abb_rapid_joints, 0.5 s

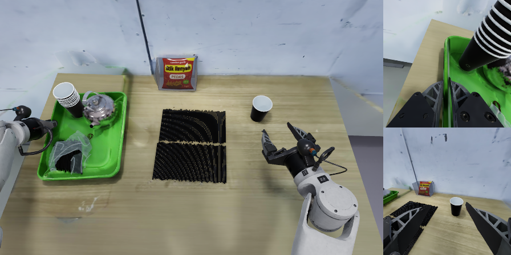R joints -105 -83 117 -114 4 23 41, 467 -289 193, 93 27 -24, 27 -96 -2, 82. L joints 62 -47 -75 -46 -42 38 -23, 563 479 33, 65 -12 -75, 8 -97 23, 11. Camera 98 -47 832, 50 1 -87, 3 -100 0
T_ROB_R: MoveAbsJ [-105.0,-83.1,116.7,-113.8,3.6,23.5,40.5], vmax, fine, tool0;
T_ROB_R: g_MoveTo 82.2;
T_ROB_L: MoveAbsJ [61.9,-46.9,-74.8,-45.6,-42.0,37.7,-23.1], vmax, fine, tool0;
T_ROB_L: g_MoveTo 10.9;

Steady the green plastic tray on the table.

T_ROB_L: MoveAbsJ [63.8,-46.5,-76.0,-48.8,-42.9,39.1,-21.6], vmax, fine, tool0;
T_ROB_L: g_MoveTo 0.0;
